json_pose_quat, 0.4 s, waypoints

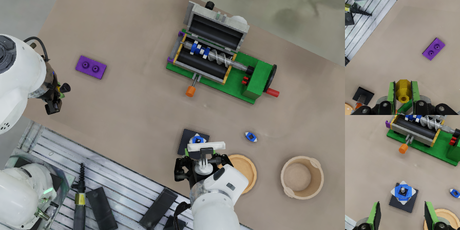R 329 -38 271, 50 30 -81, 51 -86 -1, 60. L 306 339 341, 0 0 -100, 73 69 0, 23. Camera 275 16 1325, 10 5 -99, 44 -90 0
{"right": {"position": [0.329, -0.038, 0.271], "rotation": [0.084, -0.918, -0.252, -0.296], "gripper": 0.060}, "left": {"position": [0.306, 0.339, 0.341], "rotation": [0.000, 0.395, 0.919, -0.002], "gripper": 0.023}}

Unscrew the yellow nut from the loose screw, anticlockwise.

{"right": {"position": [0.328, -0.038, 0.271], "rotation": [0.082, -0.918, -0.250, -0.296]}, "left": {"position": [0.302, 0.354, 0.343], "rotation": [-0.001, 0.387, 0.922, -0.002], "gripper": 0.000}}
